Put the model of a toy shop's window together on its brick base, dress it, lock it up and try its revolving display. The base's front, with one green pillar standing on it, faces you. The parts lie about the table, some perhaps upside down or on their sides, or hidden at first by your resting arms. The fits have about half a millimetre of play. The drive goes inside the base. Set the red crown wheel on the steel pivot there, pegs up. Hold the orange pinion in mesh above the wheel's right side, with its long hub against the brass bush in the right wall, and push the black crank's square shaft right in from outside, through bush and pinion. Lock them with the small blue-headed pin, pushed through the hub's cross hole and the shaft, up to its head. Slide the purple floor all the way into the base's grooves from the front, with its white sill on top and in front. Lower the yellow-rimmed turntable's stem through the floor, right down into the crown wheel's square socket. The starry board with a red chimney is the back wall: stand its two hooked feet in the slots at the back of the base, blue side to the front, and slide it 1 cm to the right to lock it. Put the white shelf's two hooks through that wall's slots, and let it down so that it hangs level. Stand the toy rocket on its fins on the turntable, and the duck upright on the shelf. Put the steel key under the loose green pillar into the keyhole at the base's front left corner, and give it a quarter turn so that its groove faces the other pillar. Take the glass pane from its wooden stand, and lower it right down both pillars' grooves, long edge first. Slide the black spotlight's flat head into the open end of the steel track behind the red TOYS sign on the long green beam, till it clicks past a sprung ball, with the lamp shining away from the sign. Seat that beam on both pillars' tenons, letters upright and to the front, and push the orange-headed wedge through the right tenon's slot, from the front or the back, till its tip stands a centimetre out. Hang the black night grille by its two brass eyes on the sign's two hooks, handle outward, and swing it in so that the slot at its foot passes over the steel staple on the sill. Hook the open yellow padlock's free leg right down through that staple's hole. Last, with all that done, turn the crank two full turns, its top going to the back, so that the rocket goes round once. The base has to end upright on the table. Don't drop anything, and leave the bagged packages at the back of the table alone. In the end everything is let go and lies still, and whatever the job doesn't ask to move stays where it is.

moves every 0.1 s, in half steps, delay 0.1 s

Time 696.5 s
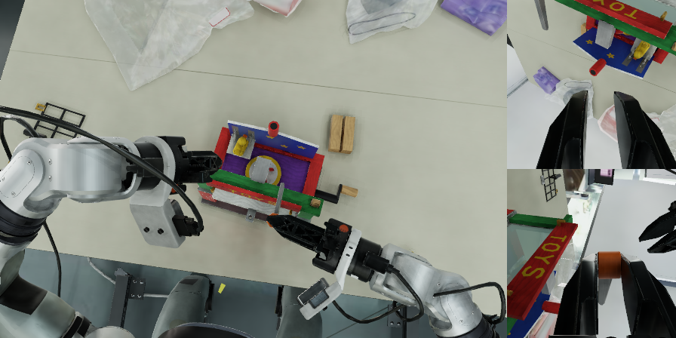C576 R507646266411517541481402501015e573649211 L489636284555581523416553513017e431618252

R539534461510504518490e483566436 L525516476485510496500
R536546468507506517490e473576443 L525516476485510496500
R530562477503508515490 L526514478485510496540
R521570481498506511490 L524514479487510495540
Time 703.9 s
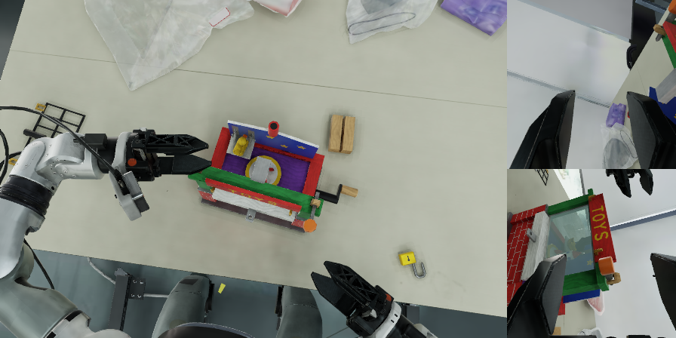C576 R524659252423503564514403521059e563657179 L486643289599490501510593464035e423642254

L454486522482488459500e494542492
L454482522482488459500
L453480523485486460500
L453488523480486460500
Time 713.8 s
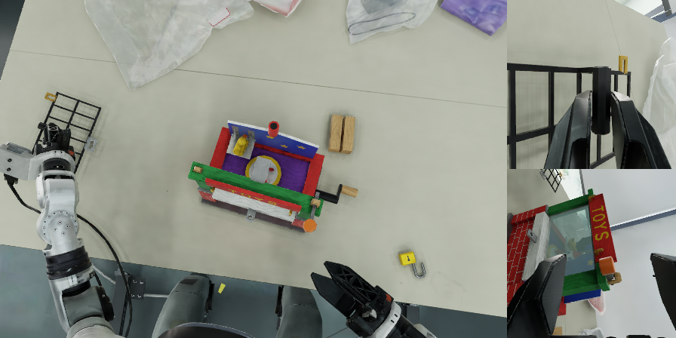C576 R524659252423503564515404522059e563657179 L411693316462544581538428558012e435684234

L560464464517504549490
L559464455516508548490
L563464450516512548490
L564466444513518544490
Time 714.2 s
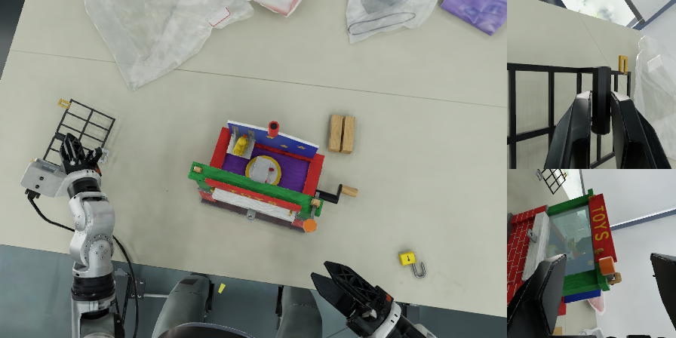C576 R524659252423503564515404522059e563657179 L422689308455524586561438549012e439688223

L564470442512522543490
L545476460509516528490
L544478458508518526490
L548480450506522527490
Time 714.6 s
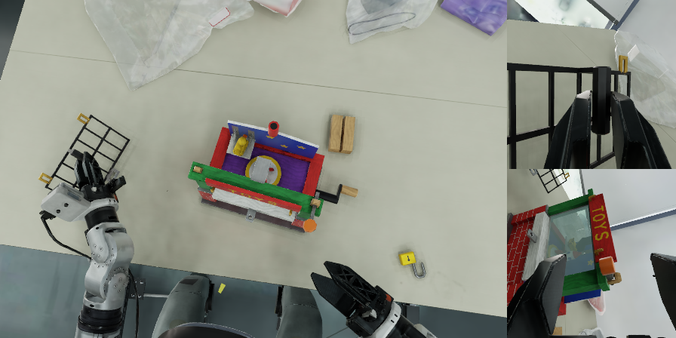C576 R524659252423503564515404522059e563657179 L431685300462512592577449539012e438688212

L538486457506516523490
L541478457507522522490
L547480448507526524490
L555482436505534525490e491460424
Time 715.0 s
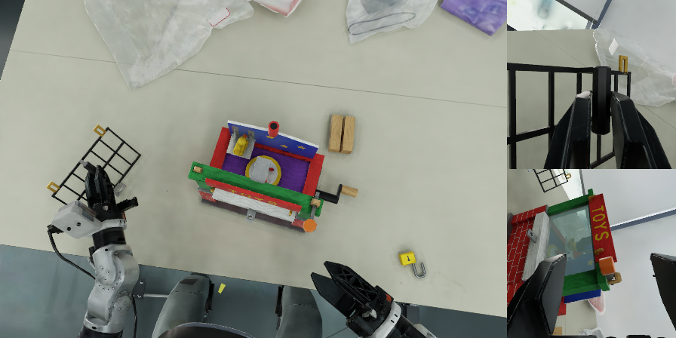C576 R524659252423503564515404522059e563657179 L438684291474506596588461526012e437684203

L558478439509538523490
L556476444510540522490
L556480444509540520490
L556480447510540518490
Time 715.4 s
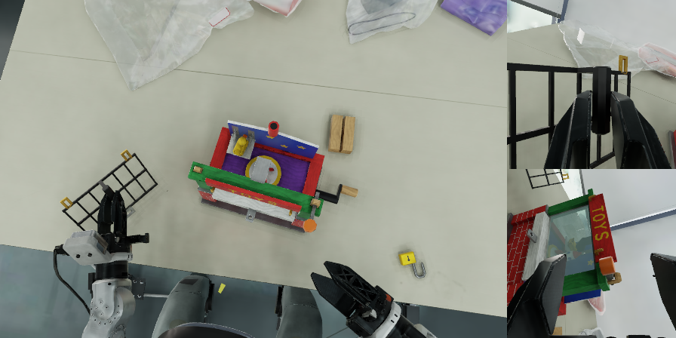C576 R524659252423503564515404522059e563657179 L446682282494502600596471506012e434677193

L554480448509542516490
L550480453509542513490
L550482456511542512490
L549484459510542510490
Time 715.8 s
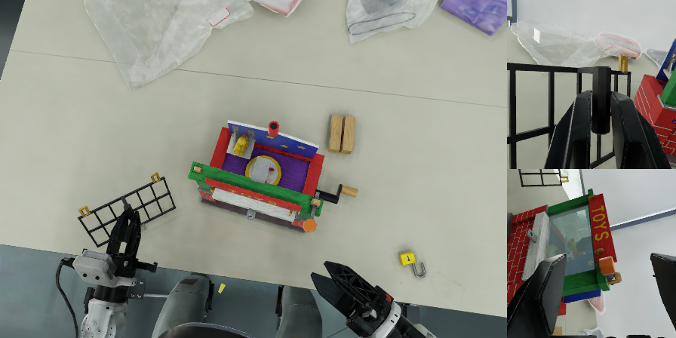C576 R524659252423503564515404522059e563657179 L456679273524497597595481476012e430668188

L547490458510542510490
L551490461508540509490
L552488462509540506490
L563486462506536498490
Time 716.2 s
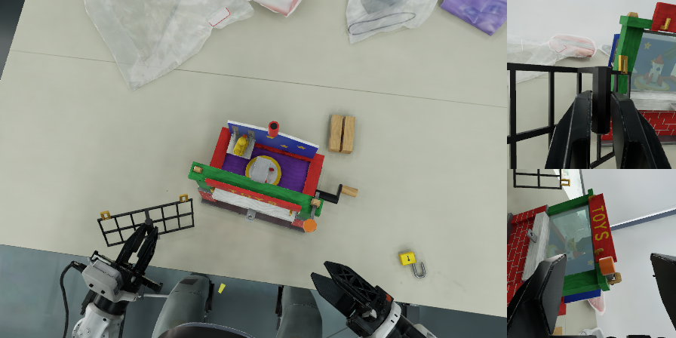C576 R524659252423503564515404522059e563657179 L465676267549492587586488450012e427665188

L573486462503534491490
L562486470502526489490
L566484476502526489490
L574484481501528487490
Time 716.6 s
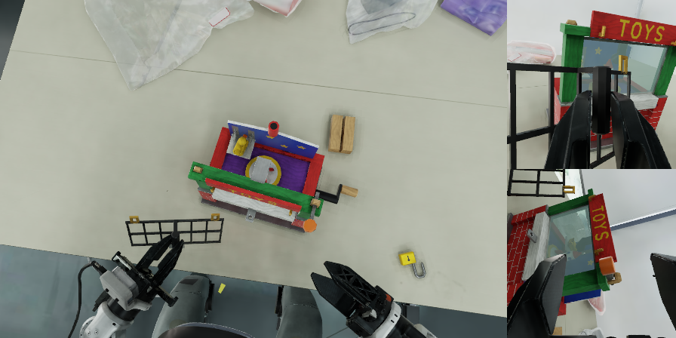C576 R524659252423503564515404522059e563657179 L476673263564487576574486435012e425666191

L559488484500522490490
L555490489498522489490e499526530
L559488494499522488490e500532539
L565484499498524487490
